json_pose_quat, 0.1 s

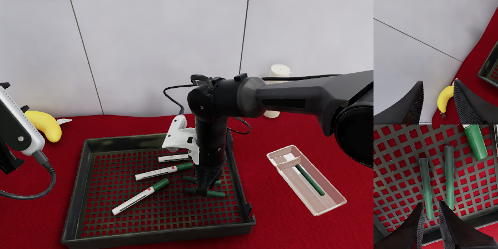R 352 -54 54, 0 0 -100, 95 -31 0, 16. L 337 249 312, 92 -18 -34, -38 -47 -79, 34. Camera -16 6 570, 73 -4 -69, -8 -100 -3
{"right": {"position": [0.352, -0.054, 0.054], "rotation": [0.001, -0.810, -0.586, -0.002], "gripper": 0.016}, "left": {"position": [0.337, 0.249, 0.312], "rotation": [0.227, -0.676, 0.461, -0.528], "gripper": 0.034}}

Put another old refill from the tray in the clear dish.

{"right": {"position": [0.349, -0.049, 0.044], "rotation": [0.000, -0.800, -0.600, 0.010], "gripper": 0.015}}
